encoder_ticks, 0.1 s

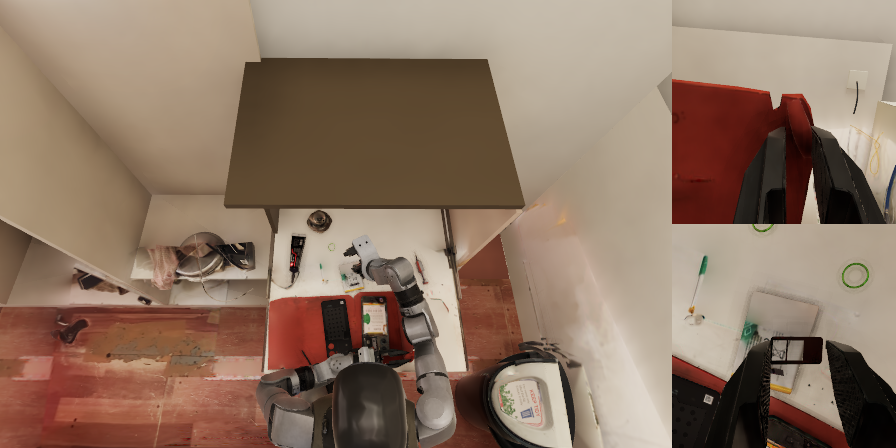R joints -78 -13 12 35 50 87 -16, 385 -18 81, 39 27 -88, 46 -88 -7, 30. L joints -27 26 -76 3 -33 -37 -16, 134 -123 108, 10 -95 29, -99 -8 8, 12. Camera 56 59 1055, 43 -1 -90, -1 -100 1
1160,1904,2190,2451,2619,3040,1867,30,1742,2346,1189,2084,1677,1626,1872,12

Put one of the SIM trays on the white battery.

1223,1946,2183,2401,2609,3016,1809,28,1741,2351,1184,2086,1681,1634,1871,0
